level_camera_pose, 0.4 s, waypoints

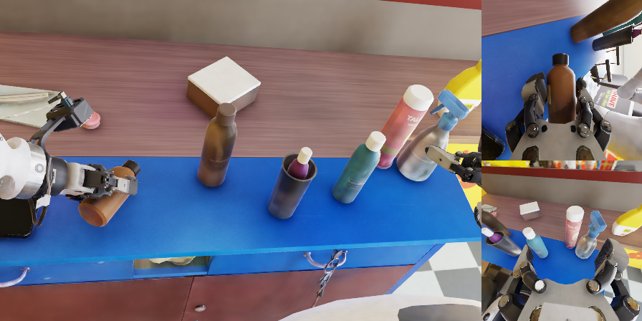R 458 508 534, -42 24 88, 90 -1 43, 120. L -72 646 457, 71 60 37, 70 -65 -28, 53. Camera 1588, 15 75 64, 98 -19 0
R615627383458524588590499543120 L482662364571560537570435472053

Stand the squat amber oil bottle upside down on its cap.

L483659363569553549539415537034
